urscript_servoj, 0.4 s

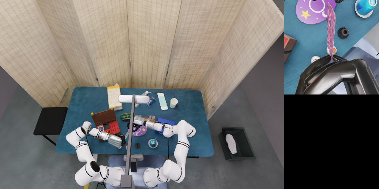R joints 70 -74 3 -85 -98 45 47, 345 40 205, -66 63 -40, 64 76 14, 25, tips -22 103 112, -42 123 137, -43 79 93, -54 79 74, -68 84 61. L joints -60 -86 13 -49 144 101 34, 277 88 174, 19 -40 -90, -67 -72 18, 1, tips 25 101 108, 51 106 129, 49 78 87, 63 78 74, 72 83 55. Camera -123 -33 1402, 56 -2 -83, 0 -100 2
servoj([1.2236, -1.2999, 0.0556, -1.4857, -1.7051, 0.7919, 0.8217]) # right
rq_move(194) # right
set_thumb([-0.022, 0.103, 0.112]) # right
set_index([-0.042, 0.123, 0.137]) # right
set_middle([-0.043, 0.079, 0.093]) # right
set_ring([-0.054, 0.079, 0.074]) # right
set_little([-0.068, 0.084, 0.061]) # right
servoj([-1.0442, -1.4939, 0.2225, -0.8490, 2.5200, 1.7592, 0.5996]) # left
rq_move(252) # left
set_thumb([0.025, 0.101, 0.108]) # left
set_index([0.051, 0.106, 0.129]) # left
set_middle([0.049, 0.078, 0.087]) # left
set_ring([0.063, 0.078, 0.074]) # left
set_little([0.072, 0.083, 0.055]) # left

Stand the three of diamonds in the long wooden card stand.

servoj([1.1983, -1.3150, 0.0926, -1.5646, -1.6146, 0.7495, 0.6840]) # right
rq_move(178) # right
set_thumb([-0.022, 0.103, 0.111]) # right
set_index([-0.042, 0.122, 0.137]) # right
rq_move(255) # left
set_index([0.052, 0.106, 0.129]) # left
